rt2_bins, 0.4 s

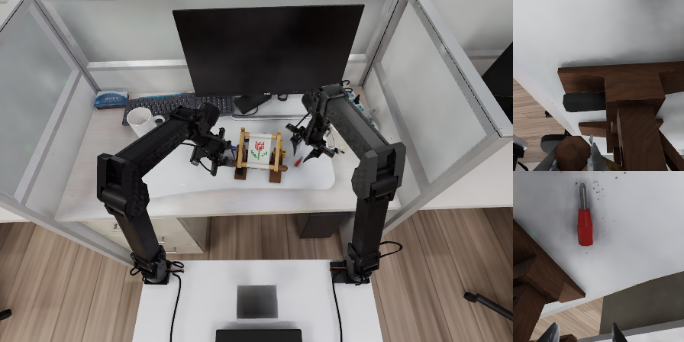R 336 -146 91, -16 27 -95, -60 -79 -12, 35. L 321 77 81, -5 -49 -87, 99 -11 1, 20. Camera -140 -10 833, 50 1 -87, 0 -100 -1

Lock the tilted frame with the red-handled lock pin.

0 144 128 115 121 135 130 150 128 128 128 128 128 128 235
